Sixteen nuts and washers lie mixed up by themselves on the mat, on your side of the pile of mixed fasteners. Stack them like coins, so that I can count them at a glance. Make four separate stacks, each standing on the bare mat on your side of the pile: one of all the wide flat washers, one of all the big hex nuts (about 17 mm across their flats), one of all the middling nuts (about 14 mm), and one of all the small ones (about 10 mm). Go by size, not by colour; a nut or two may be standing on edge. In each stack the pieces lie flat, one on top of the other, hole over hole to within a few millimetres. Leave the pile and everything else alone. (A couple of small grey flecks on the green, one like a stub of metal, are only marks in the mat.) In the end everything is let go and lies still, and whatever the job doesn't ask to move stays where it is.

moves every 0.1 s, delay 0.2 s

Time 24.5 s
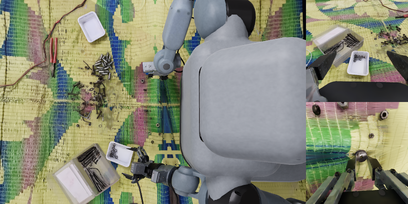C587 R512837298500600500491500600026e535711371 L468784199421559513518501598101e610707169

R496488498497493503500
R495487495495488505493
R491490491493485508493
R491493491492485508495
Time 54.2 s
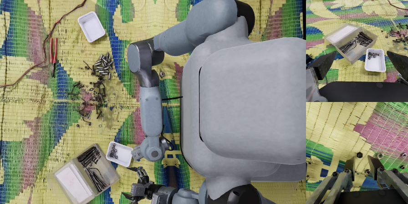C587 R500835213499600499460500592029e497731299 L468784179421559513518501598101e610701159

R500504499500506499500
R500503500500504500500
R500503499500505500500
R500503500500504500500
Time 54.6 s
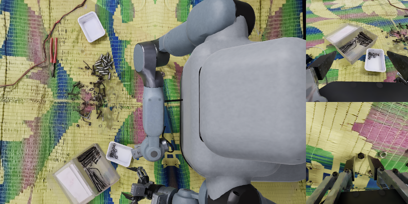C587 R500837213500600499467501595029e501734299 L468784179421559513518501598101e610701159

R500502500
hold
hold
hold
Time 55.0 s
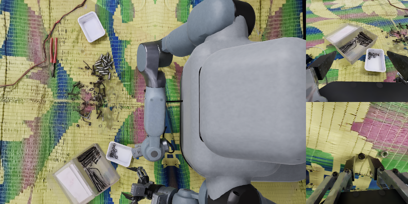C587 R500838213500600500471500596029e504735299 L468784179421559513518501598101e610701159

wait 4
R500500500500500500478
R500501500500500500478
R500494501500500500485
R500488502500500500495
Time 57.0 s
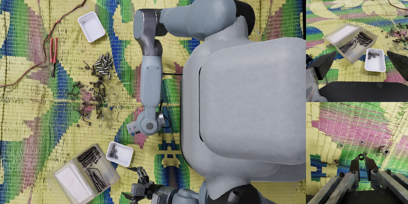C587 R496827242500600500472501596013e501728329 L468784179421559513518501598101e610701159

R497499533e497483529
R496500532e496483526
R496502532
R497503533
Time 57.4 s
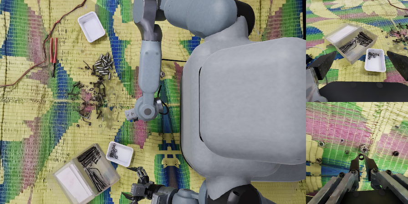C587 R493827255500600500472500596013e501723341 L468784179421559513518501598101e610701159

R497504534
R497504529
R498505525
R499505520
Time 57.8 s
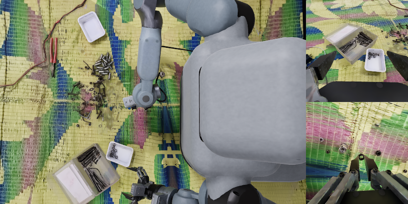C587 R492829267500600499471501596013e502718349 L468784179421559513518501598101e610701159

R499505516
R499506514
R499506514
R500506510
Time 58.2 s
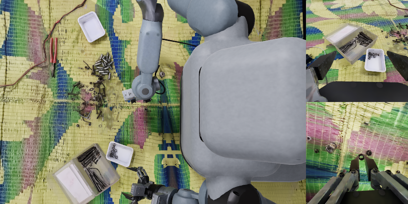C587 R491831273500600499471501596013e504715354 L468784179421559513518501598101e610701159

R500506508e494494502
R501506508e493494501
R500506507
R500507505
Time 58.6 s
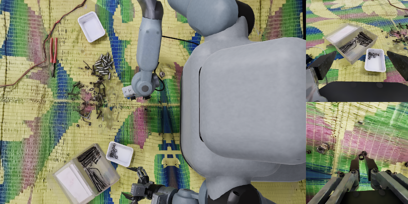C587 R491833275500600499471501596013e503714355 L468784179421559513518501598101e610701159

R500507504
R501506502
R503504500
R503503500
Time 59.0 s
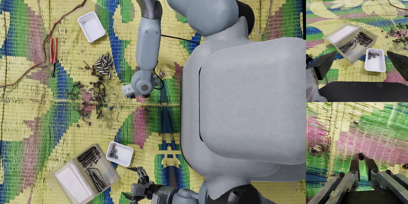C587 R490835277500600499471501596013e502714355 L468784179421559513518501598101e610701159

R502502500
R502501500e496498499
R502501500
hold
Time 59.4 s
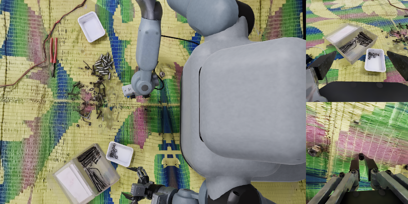C587 R491836277500600499471501596013e502714354 L468784179421559513518501598101e610701159

hold
hold
R501500500500500500514
R500500500500500500514
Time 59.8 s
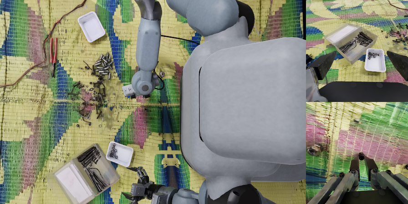C587 R491836277500600499471500596013e502714354 L468784179421559513518501598101e610701159

R500494501500497500511
R500488503500495500500
R500487515500492500500
R500490526500491500500
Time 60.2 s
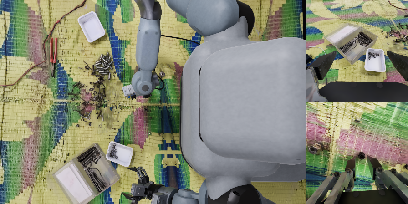C587 R491834277500600499468501595025e501712356 L468784179421559513518501598101e610701159

R500494532500491500500
R501496532500491500500e497476518
R501498533501491500500e496476516
R501500534501491501500
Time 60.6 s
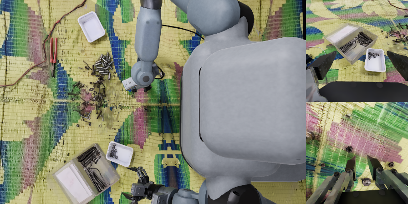C587 R491832288501600498456502590025e502705362 L468784179421559513518501598101e610701159

R501502533501491501500
R503503530501492500500
R501502520500495499500e493484505
R500504518500495500500e488486501
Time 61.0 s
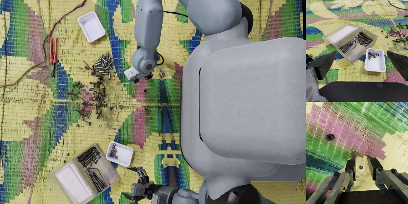C587 R491832299500600499444501583025e501697367 L468784179421559513518501598101e610701159

R498505517501493501500
R501504514501494500500
R500505510501494500500
R499506509501494500500e488493495
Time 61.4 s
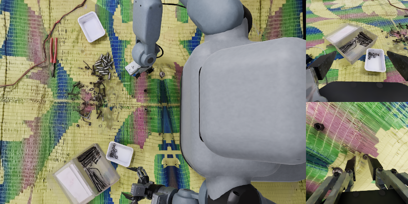C587 R492834305500600499438501578025e498693368 L468784179421559513518501598101e610701159

R500505507501495500500e485493493
R499505505500493500500
R500506503500491500500
R500506503501492500500
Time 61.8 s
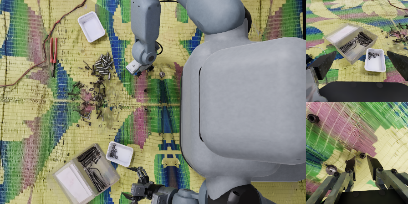C587 R492836307500600499431501573025e495691366 L468784179421559513518501598101e610701159

R500506501501494500500e485497489
R499504502500497500500e485495490
R499502502
R499501503
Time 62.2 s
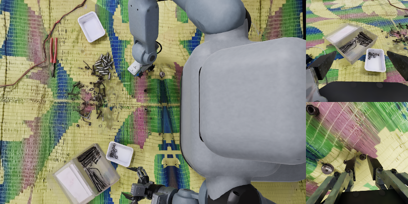C587 R492838307500600499425501567025e492691364 L468784179421559513518501598101e610701159

hold
hold
hold
R500500501500500500482
R500500501500500500482
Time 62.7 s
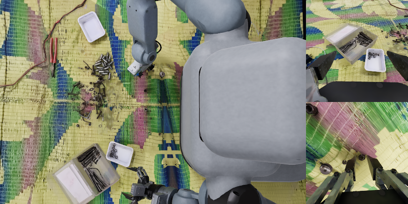C587 R491838307500600499425501566025e490690363 L468784179421559513518501598101e610701159

R500494499500500500487
R500488498500500500495e492489499
R500484488500500500495e488490495
R499484479500499500495
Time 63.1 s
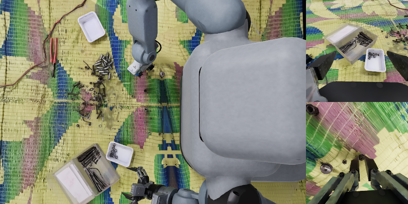C587 R492836307501600499426501567013e489689362 L468784179421559513518501598101e610701159

R500487470
R499490467
R499494465
R500496466e482507476
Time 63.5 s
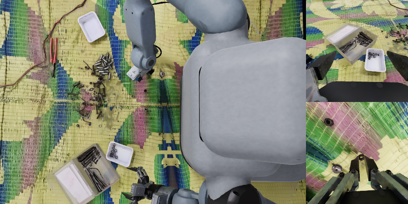C587 R491831298500600500426500567013e484688358 L468784179421559513518501598101e610701159

R500499468e481506473
R498500473
R499501483
R499502484
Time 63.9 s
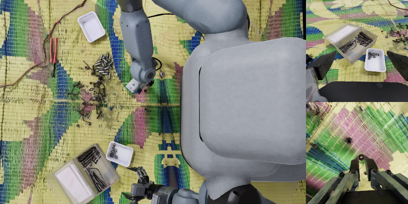C587 R491830286501600499425501566013e479691350 L468784179421559513518501598101e610701159

R499502486e490503482
R500502488e489500483
R499502493
R499503494
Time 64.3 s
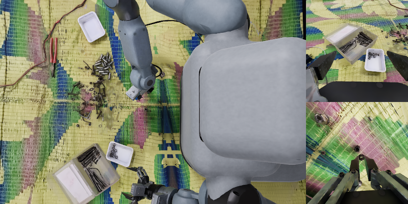C587 R491831279501600498425502567013e476693345 L468784179421559513518501598101e610701159

R499503494
R500504494e494501488
R500505495e493500487
R499505498
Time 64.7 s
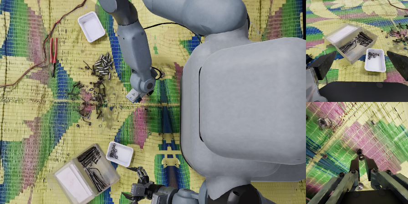C587 R491832277501600499426501567013e474693341 L468784179421559513518501598101e610701159

R499506501
R500504500
R502503500
R502501499
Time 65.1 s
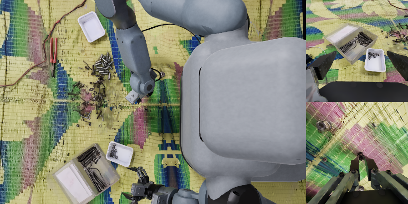C587 R490834277500600499425501567013e473694338 L468784179421559513518501598101e610701159

Re497499495
Re497499495
hold
hold
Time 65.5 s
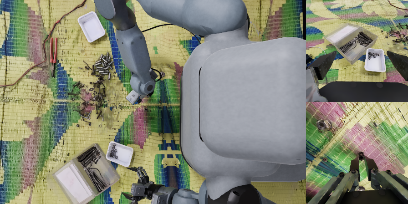C587 R491834277501600499425501566013e473694338 L468784179421559513518501598101e610701159

hold
R500500500500500500514
R500500500500500500514
R501494499500500500511
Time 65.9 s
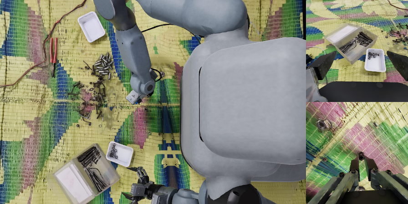C587 R491834277501600499425501566015e472693338 L468784179421559513518501598101e610701159

R501488498
R504486488500499500500
R506487479500498501500
R510490466
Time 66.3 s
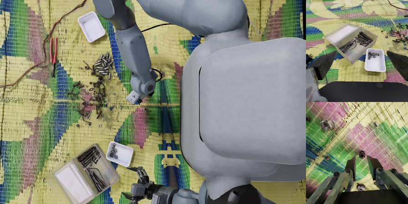C587 R491832276501600500425501566026e472693337 L468784179421559513518501598101e610701159

R513493463
R512495469499499499500
R510497469
R510499467500499500500
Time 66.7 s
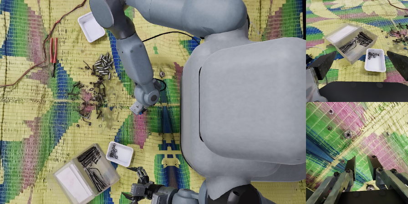C587 R496828263500600499424501565026e470696329 L468784179421559513518501598101e610701159

R511499464
R511500466500499500500
R511502466e510523480
R511502466500499500500e513525483
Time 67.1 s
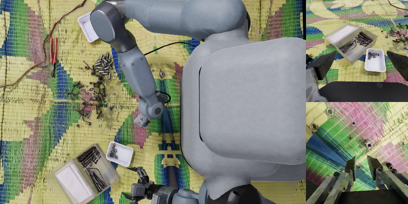C587 R500828251500600500423501563026e470702320 L468784179421559513518501598101e610701159

R512504466
R511505464499499500500
R510505469
R509506473e515521483
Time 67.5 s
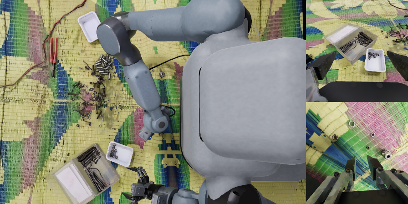C587 R504829237500600499421501562026e474709311 L468784179421559513518501598101e610701159

R507507476501499500500e517522486
R507506481
R504507484
R502508488
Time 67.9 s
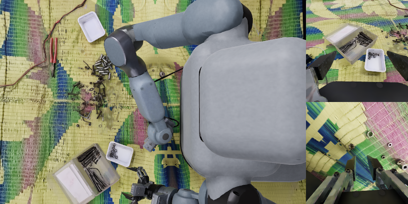C587 R508831227501600499420501561026e478715304 L468784179421559513518501598101e610701159

R503506490500499500500
R502506493e509509498
R501507495e509509500
R502507497500500500500
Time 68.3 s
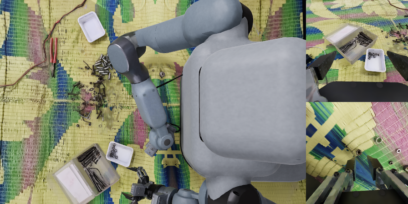C587 R509834223500600499420501559026e481718300 L468784179421559513518501598101e610701159

R500507499
R501507499500498500500
R501505501
R501504500
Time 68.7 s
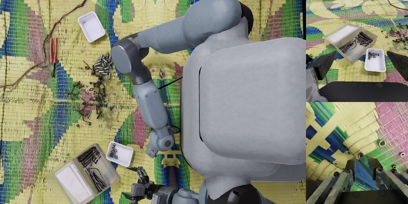C587 R509836223500600499419501559026e483720300 L468784179421559513518501598101e610701159

R501505500
R501504499
R500502499
hold
